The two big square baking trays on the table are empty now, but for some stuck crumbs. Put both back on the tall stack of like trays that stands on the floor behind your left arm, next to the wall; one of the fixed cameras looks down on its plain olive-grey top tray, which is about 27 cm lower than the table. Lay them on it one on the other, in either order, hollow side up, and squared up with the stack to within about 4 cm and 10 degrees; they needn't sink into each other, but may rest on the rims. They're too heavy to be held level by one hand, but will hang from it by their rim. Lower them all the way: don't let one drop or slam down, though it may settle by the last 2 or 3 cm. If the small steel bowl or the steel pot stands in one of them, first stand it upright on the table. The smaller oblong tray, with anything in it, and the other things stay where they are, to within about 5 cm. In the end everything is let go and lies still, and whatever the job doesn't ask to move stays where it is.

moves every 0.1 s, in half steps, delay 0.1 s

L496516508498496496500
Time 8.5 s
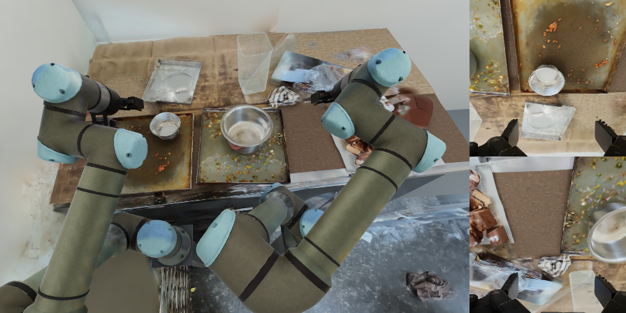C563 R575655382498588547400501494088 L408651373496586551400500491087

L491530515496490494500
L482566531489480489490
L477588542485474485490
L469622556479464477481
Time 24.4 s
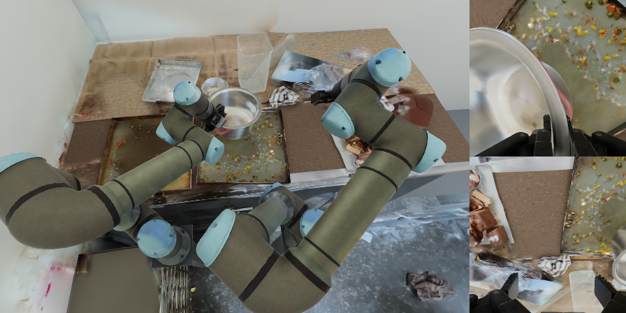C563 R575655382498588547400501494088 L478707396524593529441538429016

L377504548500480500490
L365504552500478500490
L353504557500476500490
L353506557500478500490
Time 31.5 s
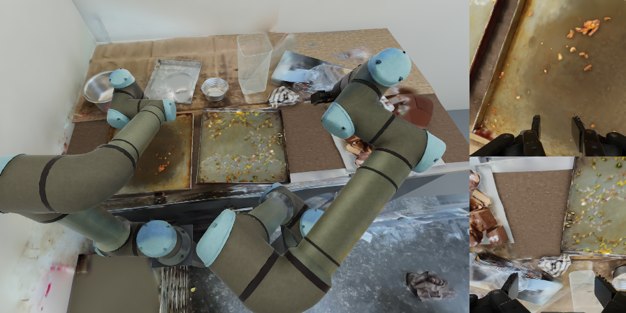C563 R575655382498588547400501494088 L407724406505599509409508459039

L640522437487558511500
L629532444490544507500
L617544449494530504500
L580562465498512502500
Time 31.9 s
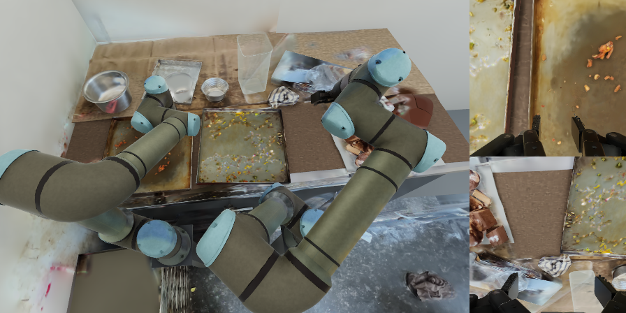C563 R575655382498588547400501494088 L431729396501600500400501490039

L553570477
L517564491
L508550496
L500526500
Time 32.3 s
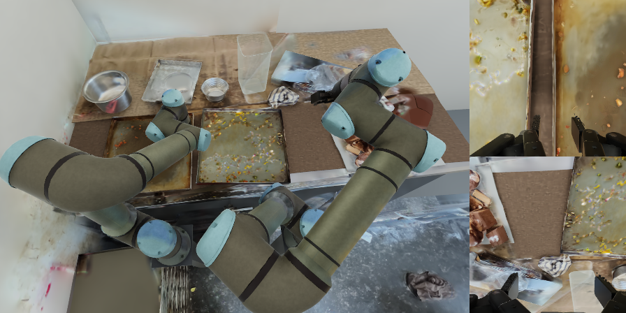C563 R575655382498588547400501494088 L440739392500600500400500494039

L500512498
hold
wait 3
L500518502
L500536504
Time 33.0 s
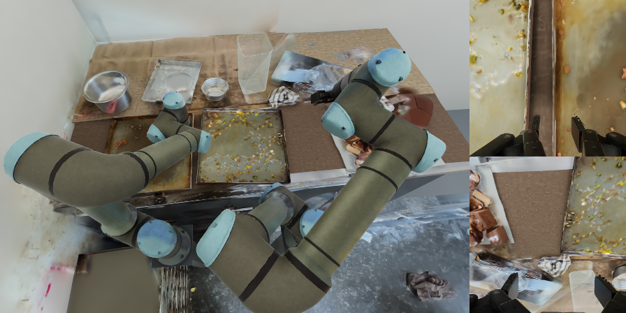C563 R575655382498588547400501494088 L440743392500600500400500494039

L500556504
L498558502
L498550500
L498538498
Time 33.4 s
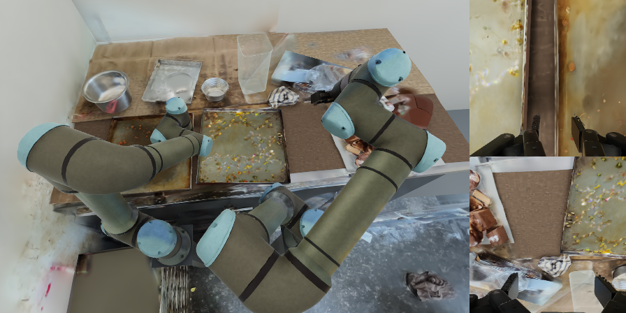C563 R575655382498588547400501494088 L440752393500600500400500494039

L500520498500500500462
L500510498500500500462
L500502500500500500462
L500500500500500500477
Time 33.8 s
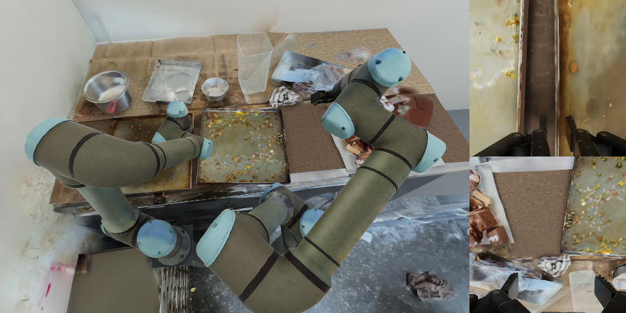C563 R575655382498588547400501494088 L440756392500600500400500494016

L500500500500500500492
hold
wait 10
L500486500500500496496
L500470500500500492496
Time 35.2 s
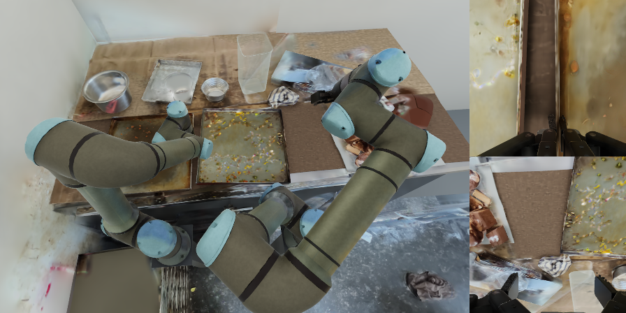C563 R575655382498588547400501494088 L440755392500600500400500494005

L500432502501500482496
L500408502503500476495
L498376502504500468495
L496362502504500464495
